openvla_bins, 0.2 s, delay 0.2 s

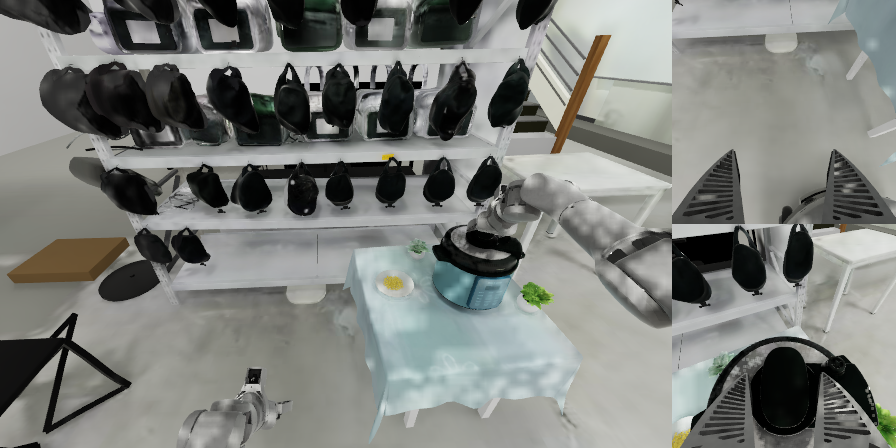R 508 25 928, 25 24 94, 94 19 -30, 90. L -195 519 781, 0 47 88, 100 0 0, 119. Base. Camera 808, -2 -84 -54

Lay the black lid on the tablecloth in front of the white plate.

128 127 128 128 128 127 107 128 128 128 128 128 128 252 128 128 128
